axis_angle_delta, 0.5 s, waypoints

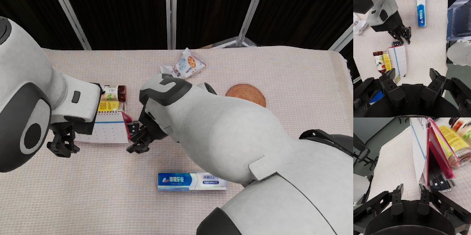R 372 166 60, -30 70 -65, 88 -5 -46, 40. L 329 245 309, -1 2 -100, -100 2 1, 85. Camera 168 9 853, 36 3 -93, 9 -100 1

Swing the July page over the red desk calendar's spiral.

right position: -0.1 1.5 -2.1; rotation: -0.65 -0.69 -0.32 1.9; gripper: 4.0
